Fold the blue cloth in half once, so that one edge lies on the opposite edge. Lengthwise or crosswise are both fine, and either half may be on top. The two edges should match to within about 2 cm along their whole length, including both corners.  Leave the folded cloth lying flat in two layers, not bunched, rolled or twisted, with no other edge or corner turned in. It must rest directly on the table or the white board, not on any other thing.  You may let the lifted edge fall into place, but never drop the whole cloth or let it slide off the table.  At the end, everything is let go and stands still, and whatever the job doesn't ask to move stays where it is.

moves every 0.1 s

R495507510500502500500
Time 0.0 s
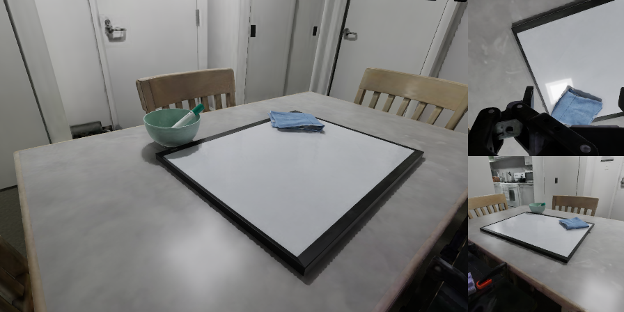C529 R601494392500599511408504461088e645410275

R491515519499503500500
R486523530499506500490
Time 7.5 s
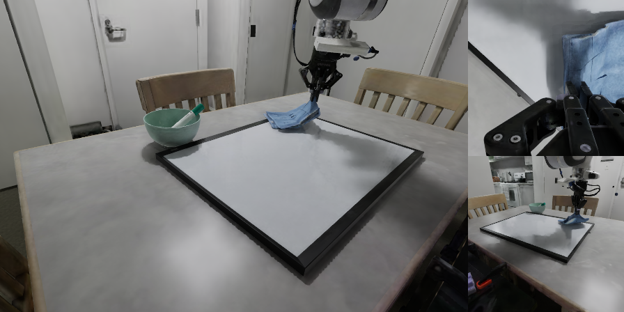C529 R566558450496600501400496501009e603437349

R508494492499499496491
R508495492499499496491
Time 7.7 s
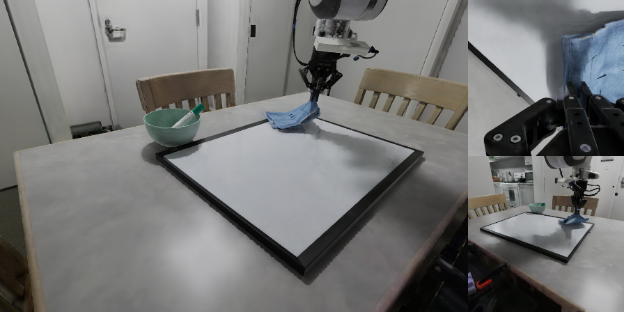C529 R566558450496600501400496501009e603437349

R508495492499499496491
R508495492499499496491
R508495492499499496491
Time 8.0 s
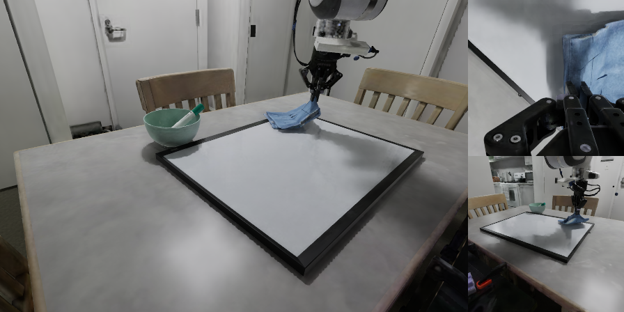C529 R567558450497600501400497501009e603437349

R507494492499499496491
R505494493
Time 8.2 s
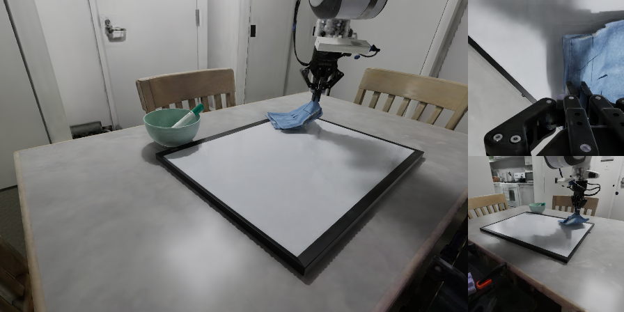C529 R567558449499600500400499500009e603437348

R503495494
R502497494
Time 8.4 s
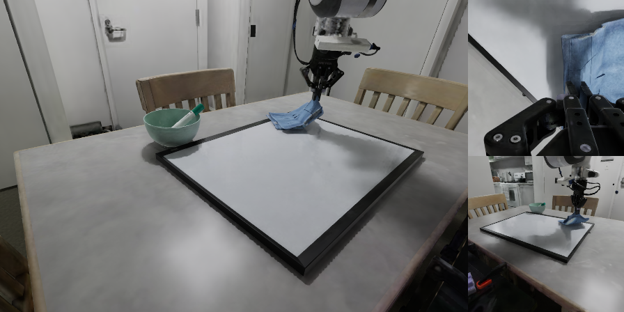C529 R567557449500600500400500500009e602437348

R503499495
R502499495
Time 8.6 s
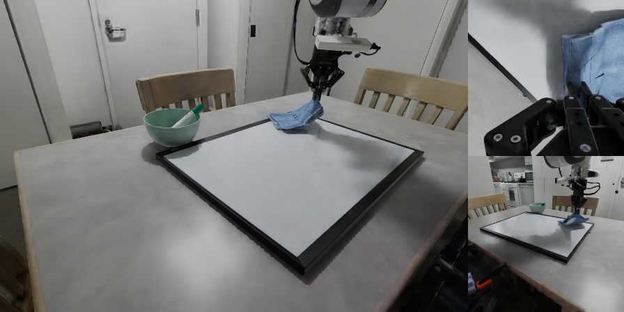C529 R568557449500600500400500500009e602437348

R502499496
R501499496
R501499497
R501499497
R501499497
R501499497
R501499498
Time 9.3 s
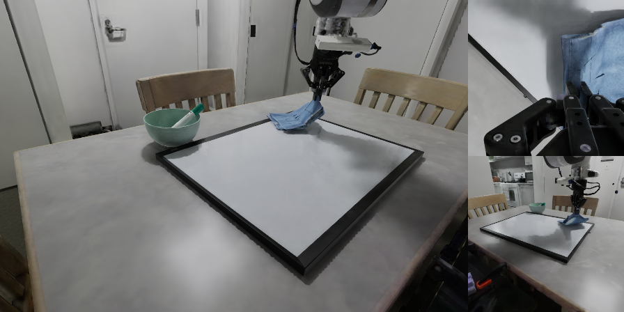C529 R568557448500600500400500500009e603436347

R501499498
R501499498
R501499498
R501500498
R501500498
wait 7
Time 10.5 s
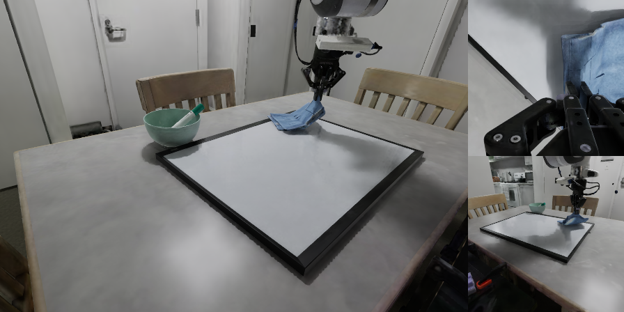C529 R568557447500600500400500500009e603436347

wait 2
R486493501
R473486501
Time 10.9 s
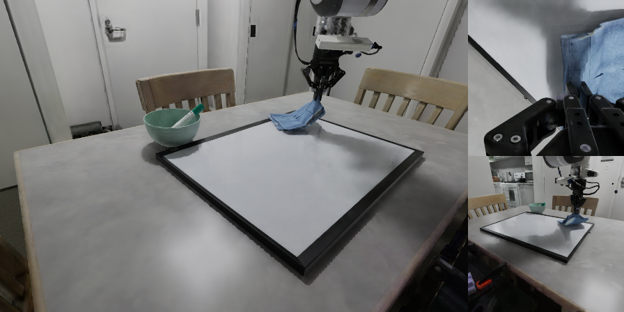C529 R568557447500600500400500500009e603436347

R468483501
R459486502
